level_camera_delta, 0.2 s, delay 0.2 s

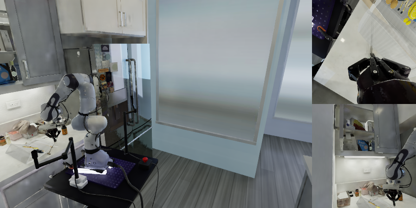R -901 797 1424, 9 99 -4, -98 8 -17, 3. Camera 826, 0 31 95, 100 0 0

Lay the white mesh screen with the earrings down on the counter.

R500500500500500500519
